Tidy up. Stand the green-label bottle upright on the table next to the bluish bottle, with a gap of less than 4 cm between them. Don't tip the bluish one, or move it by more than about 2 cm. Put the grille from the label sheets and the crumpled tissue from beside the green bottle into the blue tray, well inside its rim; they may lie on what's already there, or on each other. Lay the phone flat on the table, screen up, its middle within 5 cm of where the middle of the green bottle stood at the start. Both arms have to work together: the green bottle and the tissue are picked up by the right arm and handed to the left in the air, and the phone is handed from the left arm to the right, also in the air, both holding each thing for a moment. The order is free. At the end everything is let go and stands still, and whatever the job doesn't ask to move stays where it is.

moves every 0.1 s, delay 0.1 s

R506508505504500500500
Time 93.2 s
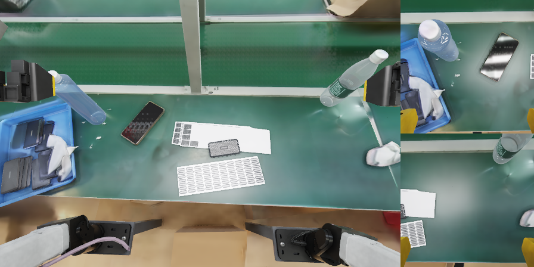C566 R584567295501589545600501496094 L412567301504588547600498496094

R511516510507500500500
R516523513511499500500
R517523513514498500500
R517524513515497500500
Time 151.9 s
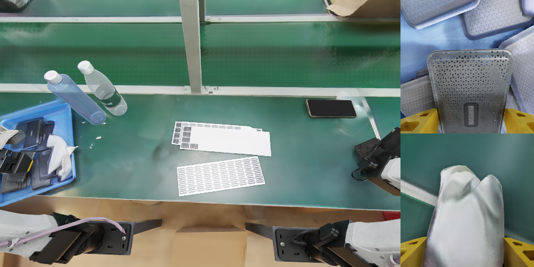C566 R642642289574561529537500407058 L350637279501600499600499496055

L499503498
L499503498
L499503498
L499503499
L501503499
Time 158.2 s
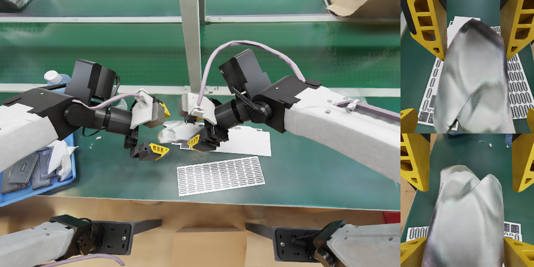C566 R487603293421562494493502600058 L474604294580560504506499400093

L503499500
L503498500
L503498500
L503498500
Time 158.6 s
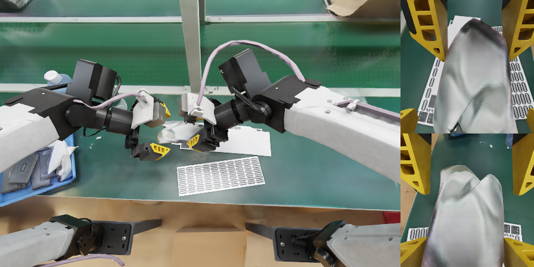C566 R487602293421561493493501600058 L474604294579561504507498400093

L502498500
L501498501
L501498501
L501498501
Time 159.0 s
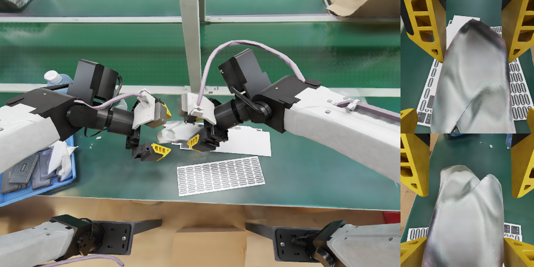C566 R487602293421561493493501600058 L475604293579561504507497400093

L501498501
L500498501
L500498501
L500498501
L500498501
L500498501
L500498501
L500498501
L500498501
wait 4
L500499500500500500460
L500499500500500500460
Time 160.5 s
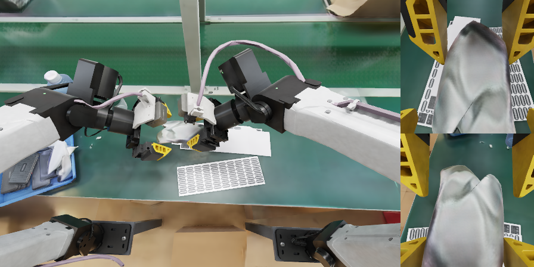C566 R487602293421562493493501600058 L475604294579561504507498400084

L500500500500500500460
L500500500500500500460
L500500500500500500460
L500500500500500500460
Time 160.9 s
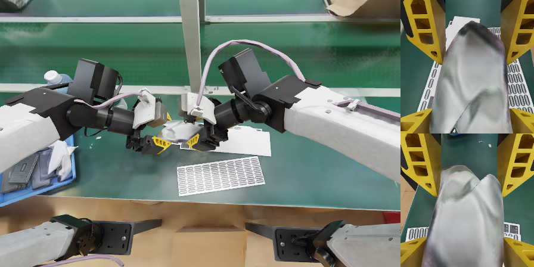C566 R487602293422562494493501600058 L475604294579561504507498400061

hold
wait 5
R500500499499500501536
R500500499499500501536
R500501499499500500529
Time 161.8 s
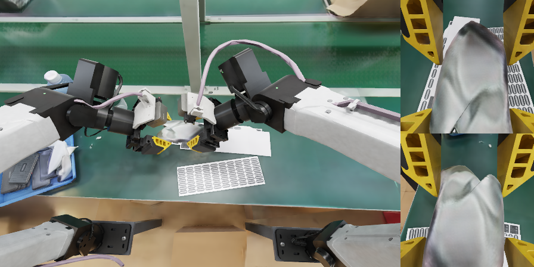C566 R487602293421561493493501600091 L475604294579561504507498400061

hold
hold
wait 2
R509501501 L489499499
R518499501 L478498499
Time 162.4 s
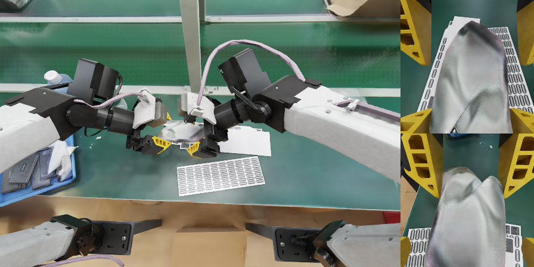C566 R487602293421561493492502600093 L475604293579561504507497400061

R533497503 L460500496502495500490
R545493505 L450501495504492498490
R548490505504500503500 L443509488504486498490
R544488503505498504500 L441520482502483498490
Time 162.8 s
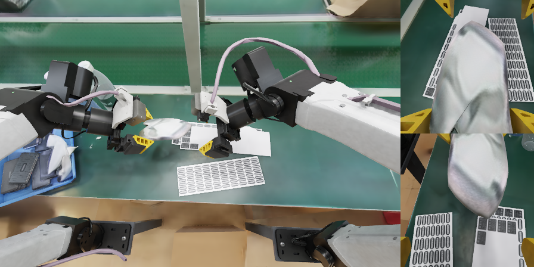C566 R498603294423563492495506600093 L458604294577562515520498402061

R535490500505497503500 L441525479501480498490
R528492500505497503500 L442525480501479498490
R517492500506497503500 L443522482501479498490
R510492500505498503500 L444519484501479498490
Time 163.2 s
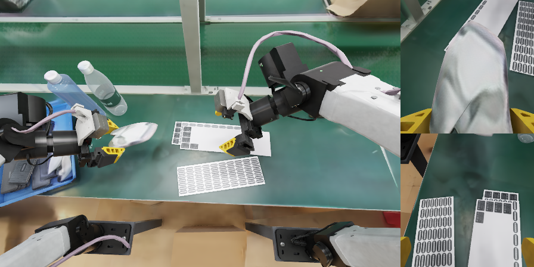C566 R507602294423563491493506600093 L438610290571562534545498411061

R505493499504499502500 L444514487502480499490
R505493499503500502500 L443511488502480499490
R505493499 L442510491502479499490
R505494499 L440506494502479499490
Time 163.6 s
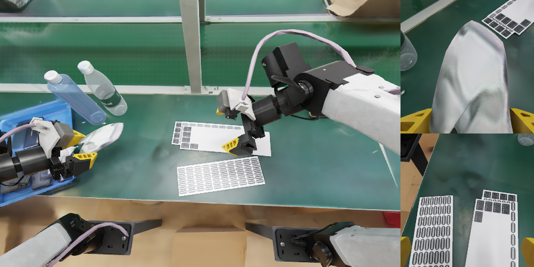C566 R507601294422562491491503600093 L416614287557562553569498428061

R504496499 L438503498503478499490
R503500498 L436502501503477499490
R502502499 L436504504502476499490
R501502499 L436504506501475498490
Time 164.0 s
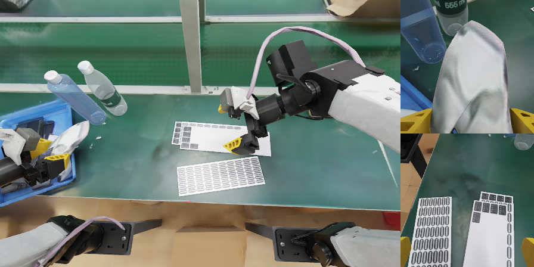C566 R508599294421561493492501600093 L393615287539562568586501449061

L438506507500473495490
L439510507499472492490
L442513507499471490490
L443515507498471489490
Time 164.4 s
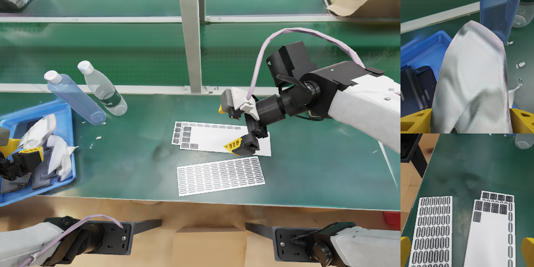C566 R508600294421561493492501600093 L367617291514560579597509477061

L449518505498473488490
L453521504497475488490
L463529501497479489490
L470534499497483491490
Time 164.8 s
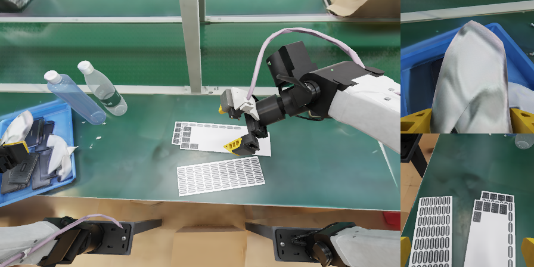C566 R508600294421561493492501600093 L352621294499559581600506497061

L481535496498488491490
L489533495498491492490
L495528494498494494490
L500526494498496494490
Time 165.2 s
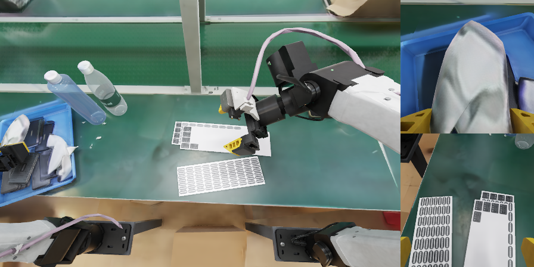C566 R508600294421561493492501600093 L344629296492559580600503508061

L503524493498497494490
L504523493498498495490
L505518493498498495490
L506515493498498495490
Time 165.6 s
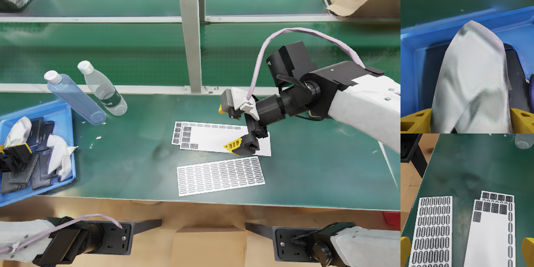C566 R508600294421561493492501600093 L343633296492559580600502509061

L507513493498498495490
L507513493498498495490
L507513493498498495490
L506513494498498496490
L506512494498498496490
L505508496499499497490
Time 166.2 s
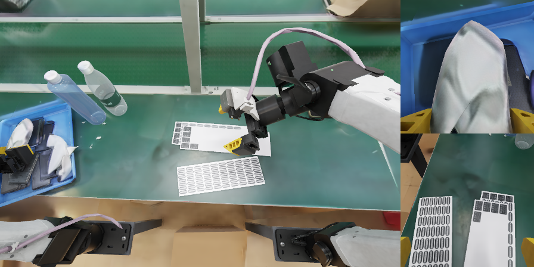C566 R508600294421561493492501600093 L344635294492561579600500510061

L502504498
hold
hold
hold
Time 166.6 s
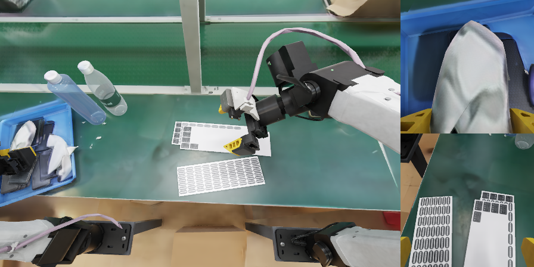C566 R508600294421561493492501600093 L344636294493561579599498511061

hold
hold
L501499500500500500520
L501499500500500500520
L500499500500500500517
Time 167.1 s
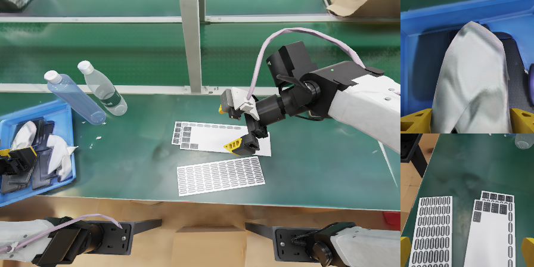C566 R508600294421561493492501600093 L344636294493561579599498511071

hold
hold
hold
L501488498
L501478495
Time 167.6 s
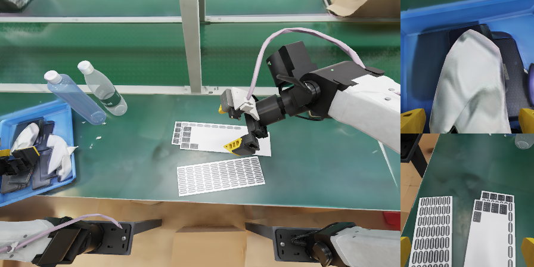C566 R508600294421561493492501600093 L345637294493562578599498511079

L501460492
L497442492502501506500
L493432493504502509500
L491429494504503511500
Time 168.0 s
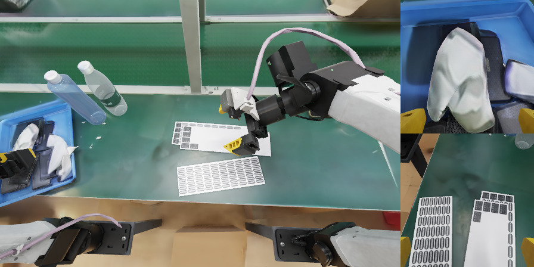C566 R508600294421561493492501600093 L349629289496565576599490513079

L492448497504503510500
L493466502504503509500
L495481503503503507500
L497486503502503505500
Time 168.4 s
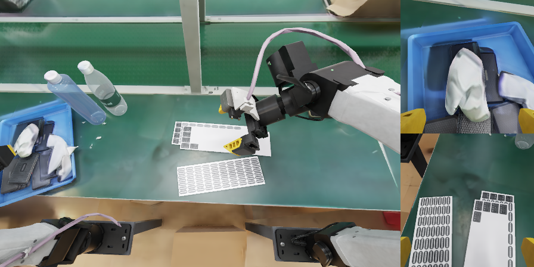C566 R508600294421561493492501600093 L347617287494563578599494513079

L497486503502503505500
L496485503502502505500
L496486503502502505500
L497489502502501504500
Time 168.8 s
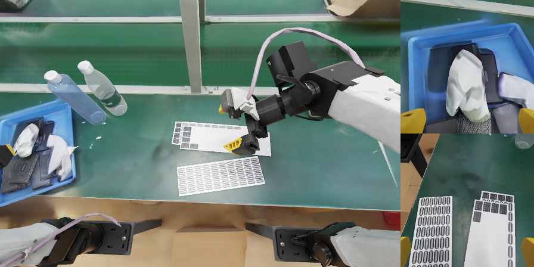C566 R508600294421561493492501600093 L347616288494562578599496512079

L499494501
hold
hold
hold
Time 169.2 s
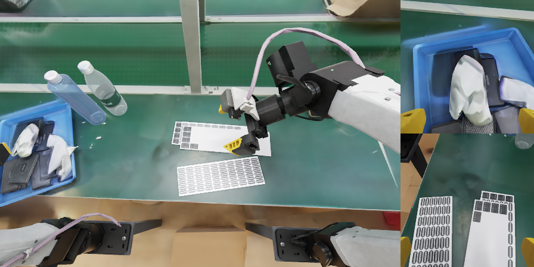C566 R508600294421561493492501600093 L347614288493561579599498511079

hold
hold
hold
hold
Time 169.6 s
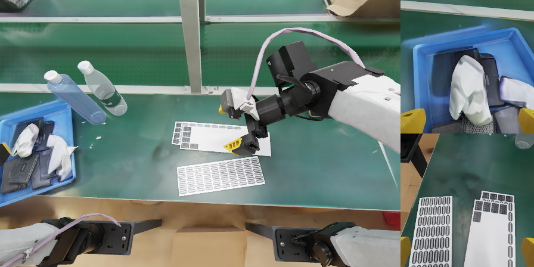C566 R508600294421561493492501600093 L347614288493561579599498511079

hold
hold
hold
hold
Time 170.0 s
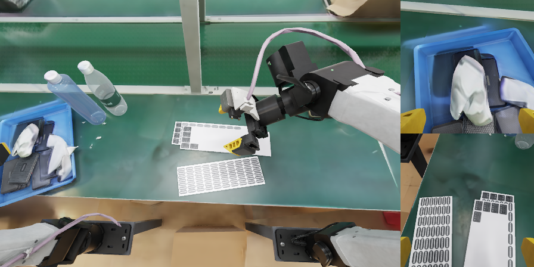C566 R508600294421561493492501600093 L346613288493561579599498511079

hold
hold
hold
hold
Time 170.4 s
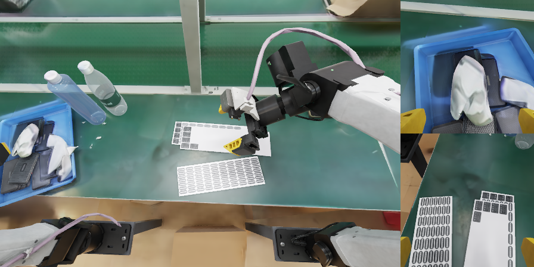C566 R508600294421561493492501600093 L346613288493561579599498511079

done
